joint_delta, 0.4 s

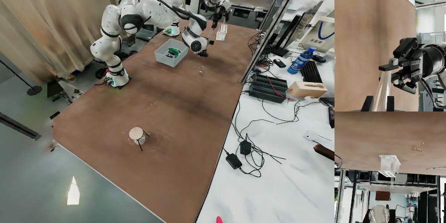R joints 1 37 36 -95 73 137 57, 583 11 279, -4 93 -36, -100 -7 -7, 18. L joints -12 12 -9 -113 -79 124 31, 574 134 335, 7 -91 -42, -4 -42 91, 19. Camera 857 -1136 850, -30 50 -81, 87 50 -1

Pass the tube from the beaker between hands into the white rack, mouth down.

R500500500500500500500536 L500500500500500500500481
